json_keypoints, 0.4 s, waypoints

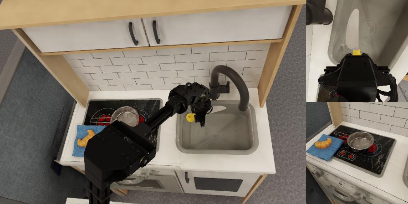R 346 -195 117, 10 3 -99, -93 -36 -10, 23. Camera 1 -237 808, 48 23 -85, 13 -97 -19
{"arm": {"points": [334.9, -198.8, 235.9, 366.4, -187.1, 118.7, 326.4, -202.6, 114.3]}}

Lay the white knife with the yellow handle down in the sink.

{"arm": {"points": [341.2, -204.3, 174.5, 364.2, -196.1, 56.3, 340.2, -205.0, 53.8]}}
